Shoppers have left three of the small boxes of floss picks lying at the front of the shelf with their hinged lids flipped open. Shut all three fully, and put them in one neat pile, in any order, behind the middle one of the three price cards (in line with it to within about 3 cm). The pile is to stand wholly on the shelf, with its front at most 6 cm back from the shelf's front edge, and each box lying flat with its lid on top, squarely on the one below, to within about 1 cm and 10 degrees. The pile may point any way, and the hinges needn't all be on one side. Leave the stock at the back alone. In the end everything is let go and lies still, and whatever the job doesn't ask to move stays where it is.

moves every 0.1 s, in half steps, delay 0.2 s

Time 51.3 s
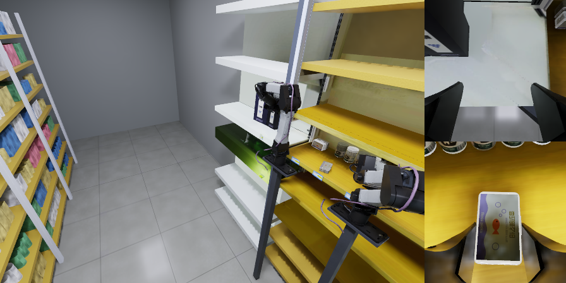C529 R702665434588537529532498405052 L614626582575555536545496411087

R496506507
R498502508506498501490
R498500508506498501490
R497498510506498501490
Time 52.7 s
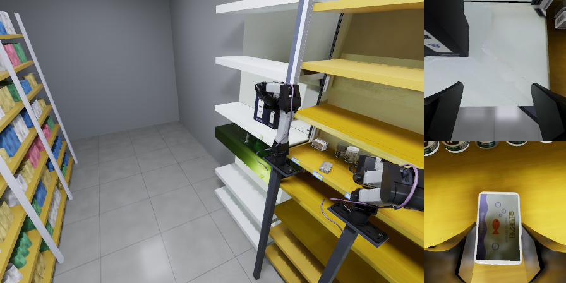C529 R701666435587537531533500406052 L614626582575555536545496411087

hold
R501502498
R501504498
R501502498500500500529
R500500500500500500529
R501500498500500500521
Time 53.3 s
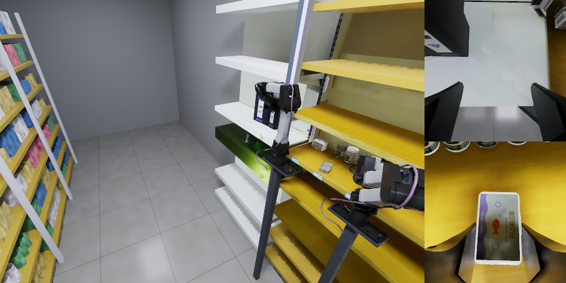C529 R701666435587537531533500406058 L614626582575555536545496411087

hold
hold
hold
hold
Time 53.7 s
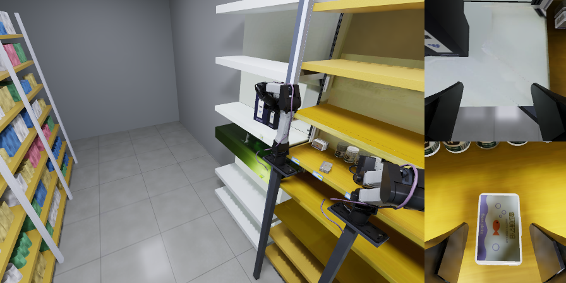C529 R701666435587537531533501406080 L614626582575555536545496411087

R501506503499502502500
R501510507501504503500
R502516510500502504500
R503518511502502505500
R505514512504500505500
R505512512504500505500
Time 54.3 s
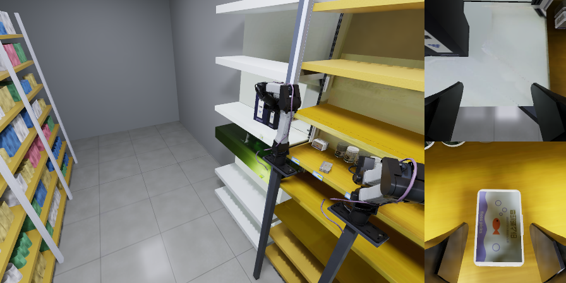C529 R701669435587541530533499406080 L614626582575555536545496411087

R503510511504500505500
R502510505503500504500
R502512501502502505500
R501514498499504506500
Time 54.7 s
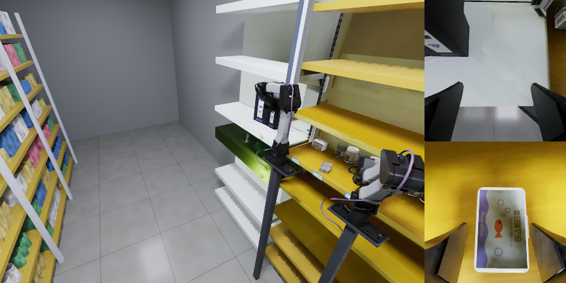C529 R702672436585543529533499405080 L614626582575555536545496411087

R499512497
R499504502
R501498503
R501498503
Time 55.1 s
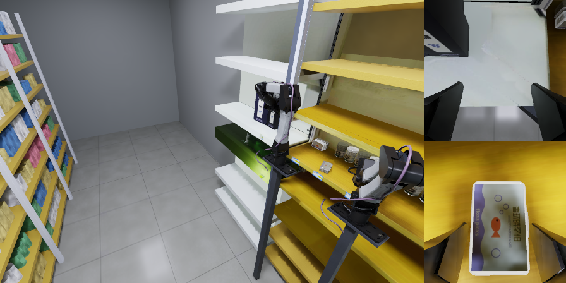C529 R702674435585546527532498405080 L614626582575555536545496411087

hold
hold
hold
hold
hold
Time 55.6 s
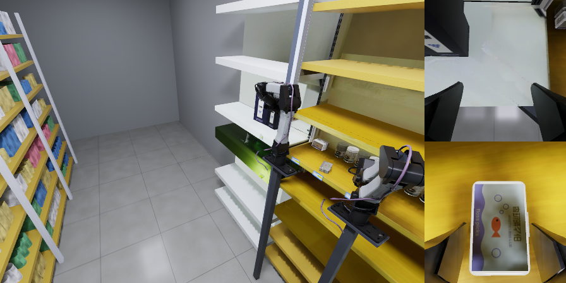C529 R702674435585546527531499405080 L614626582575555536545496411087

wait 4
R503496504
R501498503
R502498501
hold
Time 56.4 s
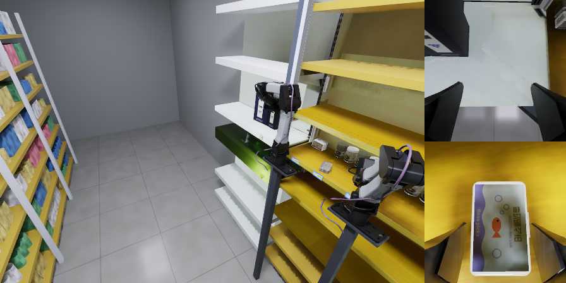C529 R702674435585546527531500405080 L614626582575555536545496411087

hold
R500500500500500500460
R500500500500500500460
R500500500500500500474
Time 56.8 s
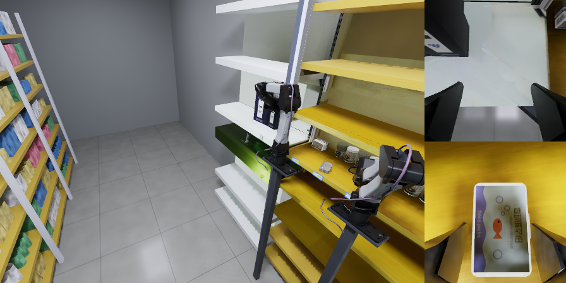C529 R702674435585546527531500405064 L614626582575555536545496411087

R501500498500500500487
R501500498500500500487
R500500500500500500487
hold
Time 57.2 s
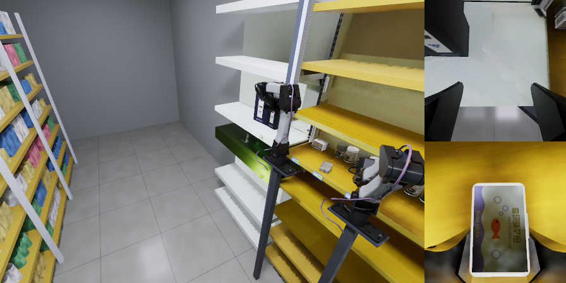C529 R702674435585546527531500405052 L614626582575555536545496411087

hold
R495500493497500501490
R490500488496500503490
R490500488
R493490496
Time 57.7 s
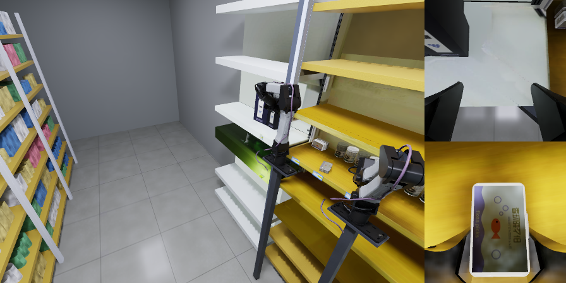C529 R702674435584546527531499405052 L614626582575555536545496411087

R498480508504498497490
R500480509
R501482512505500496490
R501486512
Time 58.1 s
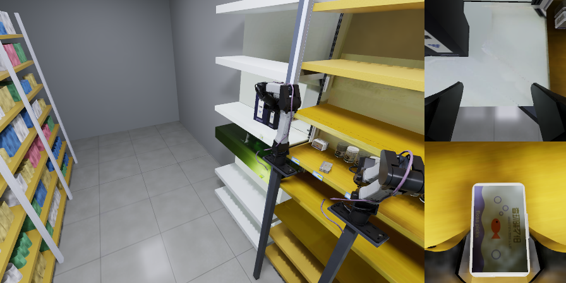C529 R701673433584547526531498405052 L614626582575555536545496411087

R502486513
R504484509505502496490
R504484509505502496490
R505486507505502496490
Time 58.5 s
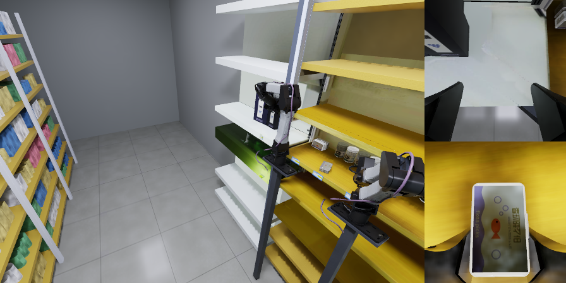C529 R700673434584548527532498405052 L614626582575555536545496411087

R505492503
R504494500
R503496499
R502496501
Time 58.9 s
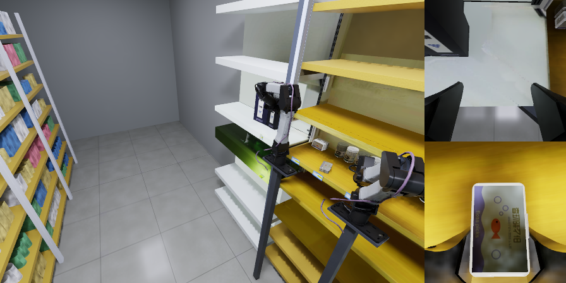C529 R701672435584547527531498405052 L614626582575555536545496411087

R501496503
R501496503
R501498503
R501498503
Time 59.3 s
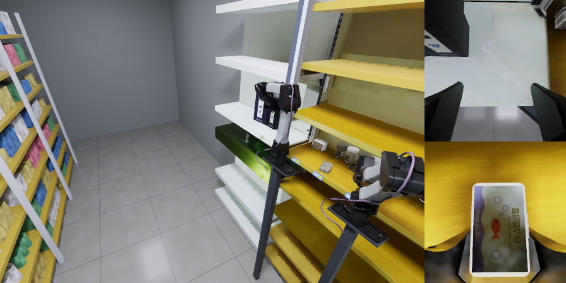C529 R701671434585546526531498405052 L614626582575555536545496411087

hold
hold
hold
hold
hold
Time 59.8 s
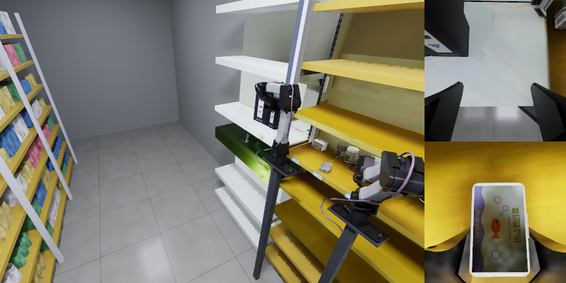C529 R701671435585546527531499405052 L614626582575555536545496411087

R487496520500490500490
R476492542500480500490
R464488560500474500490
R464482569500472500490
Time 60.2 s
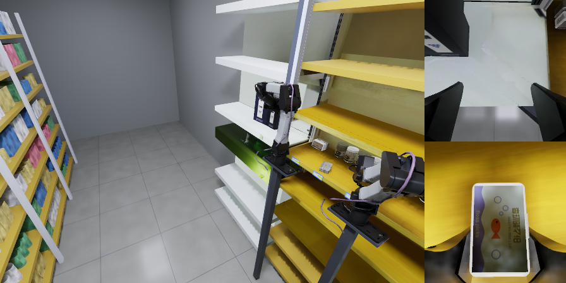C529 R699671437584545531535499406052 L614626582575555536545496411087

R465478572503472499490
R465480570502472501490
R462482568500472500490
R460480576502468501490
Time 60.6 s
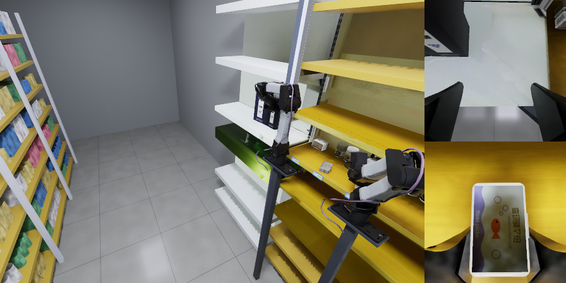C529 R693669447578545544549500413052 L614626582575555536545496411087

R456482579500464500490
R456484574499464502490
R467488555497472501490
R469488551497474501490
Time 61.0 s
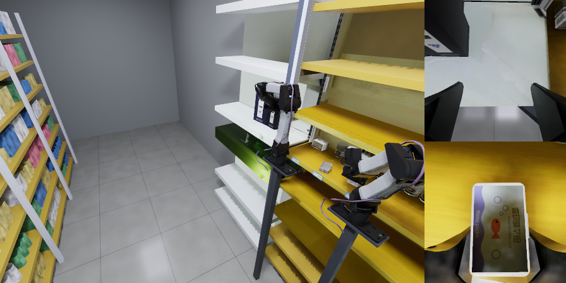C529 R687666458571545555561501421052 L614626582575555536545496411087

R470492548497476501490
R468494549497476501490
R474494541497478501490
R476494537497480501490
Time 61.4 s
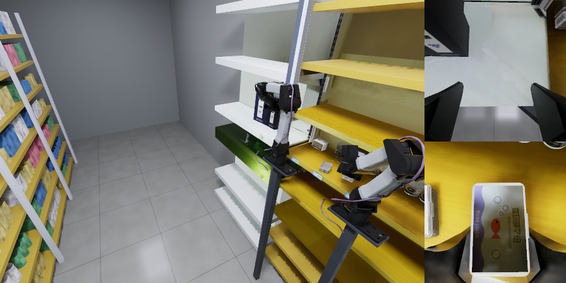C529 R684665464565545561568501426052 L614626582575555536545496411087

R479494532497482501490
R479496532496484500490
R480496530496484500490
R480498530496484500490
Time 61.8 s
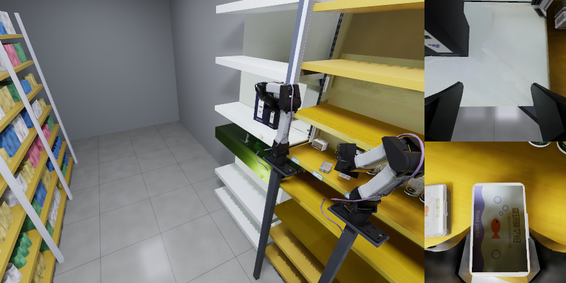C529 R681664467562545564571501430052 L614626582575555536545496411087

R481498528496486500490
R482498526497486501490
R484498521497488501490
R489500517497490501490
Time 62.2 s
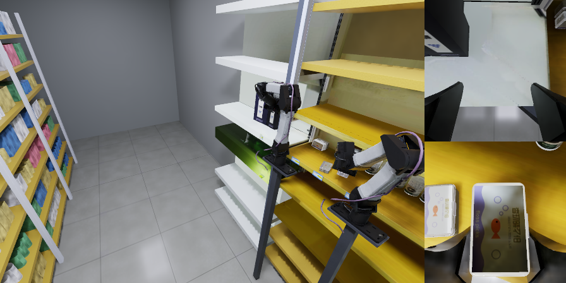C529 R680663470560545566574500432052 L614626582575555536545496411087

R490502515498490499490
R491502513498490499490
R489502512497490501490
R490502511496490500490
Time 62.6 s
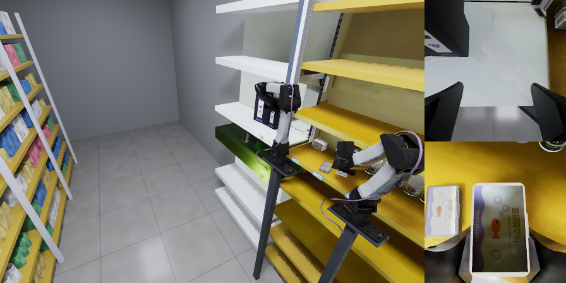C529 R680663471560545566574501433052 L614626582575555536545496411087

R491502509496492500490
R495502506497494501490
R496502503
hold
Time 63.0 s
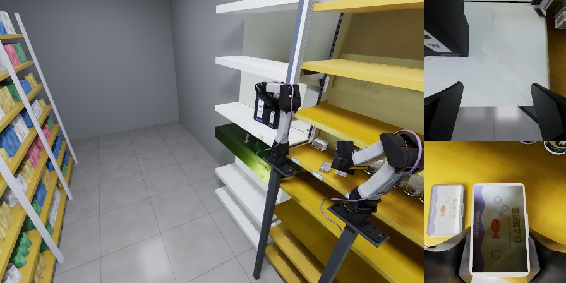C529 R678663472557546568577500436052 L614626582575555536545496411087

hold
hold
hold
R493500512
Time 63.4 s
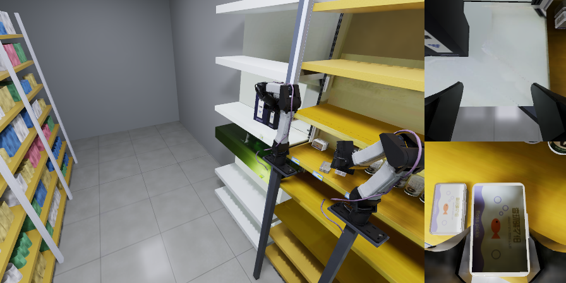C529 R678663472556546569577500437052 L614626582575555536545496411087

R486498527
R477498544
R476498550
R477498553503510499490
R482498547503512499490
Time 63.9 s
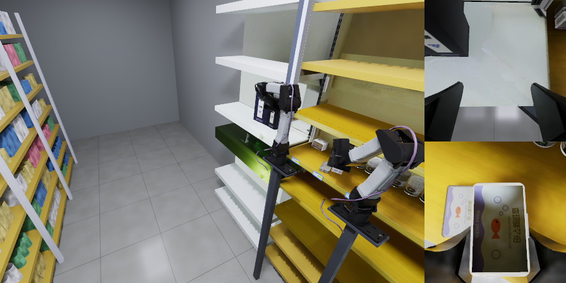C529 R674663480553547570580499440052 L614626582575555536545496411087

R490498531504512500490
R495498522503512499490
R499502515501512498490
R495502518501512498490
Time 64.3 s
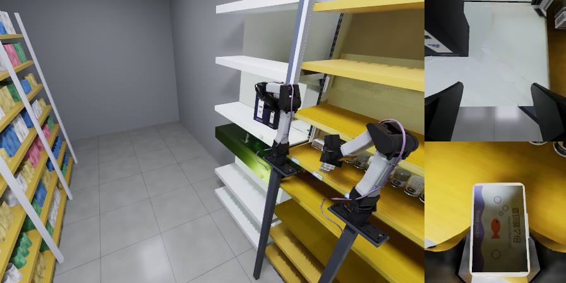C529 R670663488553547571580500440052 L614626582575555536545496411087

R498504508501512498490
R501508503500512500490
R504510500498510499490
R504510500498510499490
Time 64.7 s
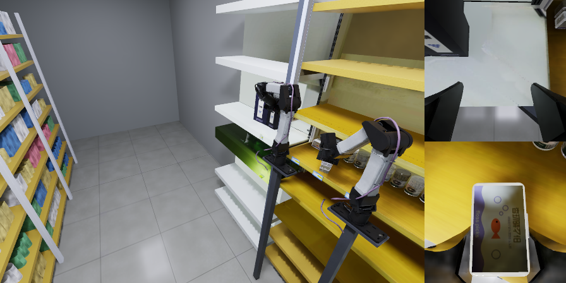C529 R668662492554546571579500439052 L614626582575555536545496411087

R505512496498510499490
R506514492498510499490
R507516490498510499490
R507516490499508497490
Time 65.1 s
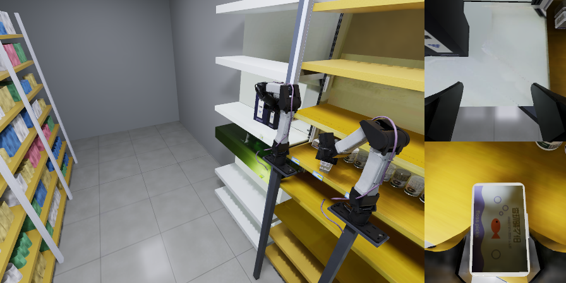C529 R667663493554546570579500439052 L614626582575555536545496411087

R509512491501508498490
R509508491501508498490
R509504491503508499490
R509506491503508499490
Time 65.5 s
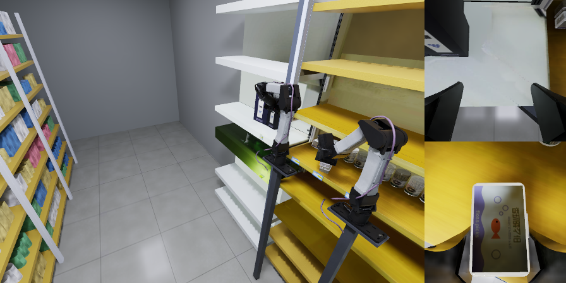C529 R667665493554547570579499439052 L614626582575555536545496411087

R509506491503508499490
R509506491501508498490
R508506489501508498490
R506508489498506499490
R503508490
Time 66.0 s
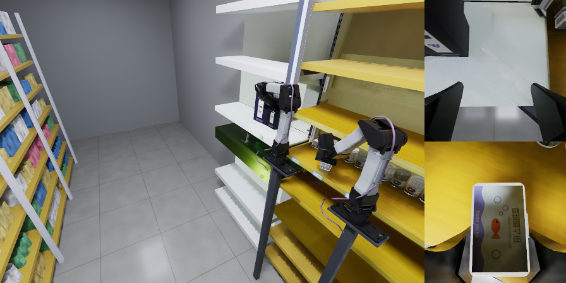C529 R668664493556546569578500437052 L614626582575555536545496411087

R500508491
R500508491
R499508493
R500506496
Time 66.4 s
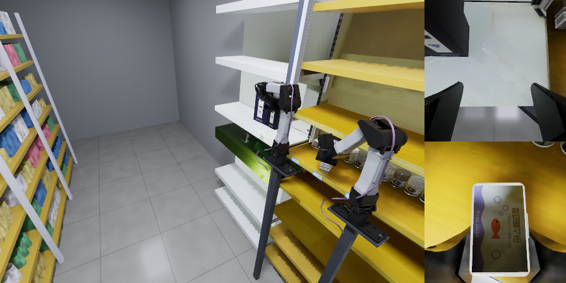C529 R668665492557546568577500436052 L614626582575555536545496411087

R499504497
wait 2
R499508497
R499512497
R499512497
R499504502
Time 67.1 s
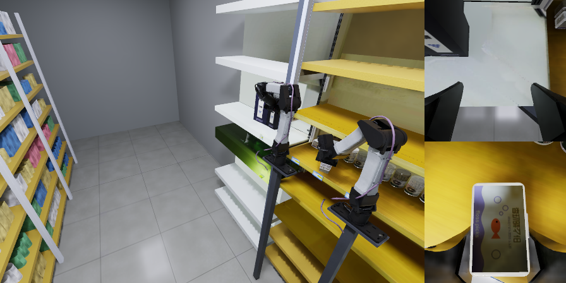C529 R668666492557546568577499436052 L614626582575555536545496411087

R499502502502500501532
R499504502500500500532
R500504500500500500524
R498504499
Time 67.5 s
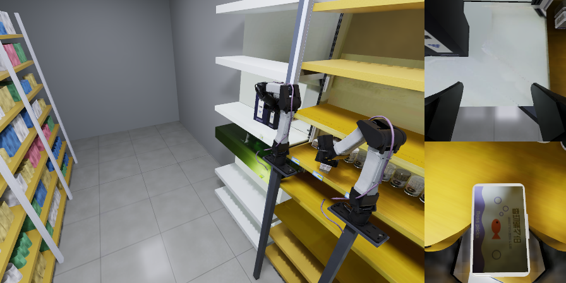C529 R668666492558546568576499436082 L614626582575555536545496411087

R498504499
hold
hold
R494502486
R489500474
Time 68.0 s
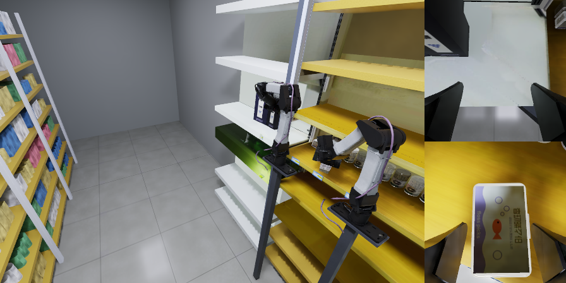C529 R668666492558546568576499436083 L614626582575555536545496411087

R483496459499500502500
R482484457
R490476468
R490482468501502503500
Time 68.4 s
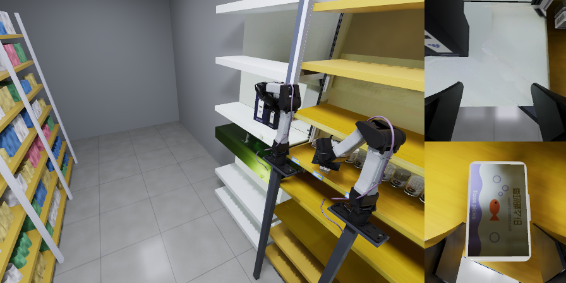C529 R665668487556547568577498437083 L614626582575555536545496411087

R491490466
R488494462495502502500
R493492469
R496492473
